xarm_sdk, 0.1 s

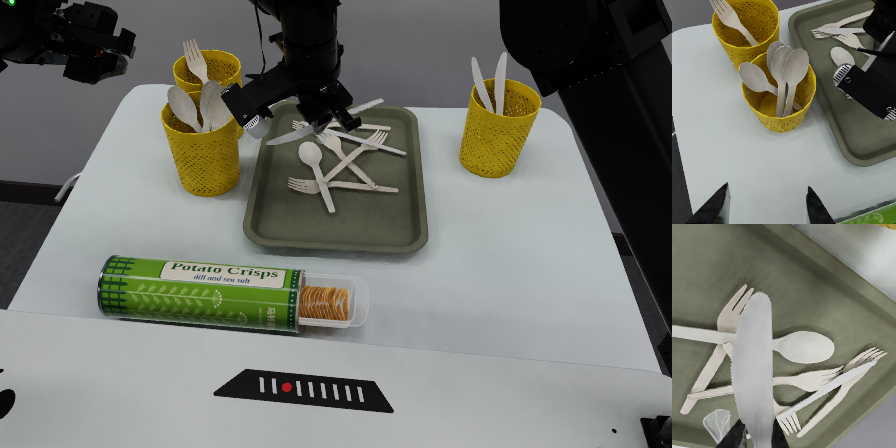R 385 19 99, 21 -4 -98, 82 55 16, 13. L 263 209 246, 64 -23 -73, -34 -94 0, 35. Camera -166 -13 507, 68 0 -73, 4 -100 3
right.set_servo_cartesian([385.2, 19.3, 99.1, 170.8, 8.3, 122.2])
right.set_gripper_position(125)
left.set_servo_cartesian([263.4, 209.4, 245.9, 180.0, -42.7, -19.7])
left.set_gripper_position(338)

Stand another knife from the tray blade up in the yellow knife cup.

right.set_servo_cartesian([386.1, 20.3, 103.5, 170.2, 8.0, 122.1])
right.set_gripper_position(0)
left.set_servo_cartesian([263.5, 209.5, 245.9, 180.0, -42.7, -19.7])
left.set_gripper_position(347)
